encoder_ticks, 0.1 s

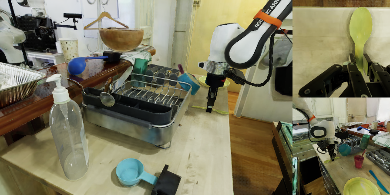R joints -27 2 12 -154 0 156 -17, 392 -106 15, -2 1 -100, -3 100 1, 16. Camera 392 585 378, 37 -81 -45, -91 -42 2
1740,2073,2179,295,2046,3818,1849,16

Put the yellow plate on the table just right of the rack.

1744,2074,2181,290,2036,3843,1859,0
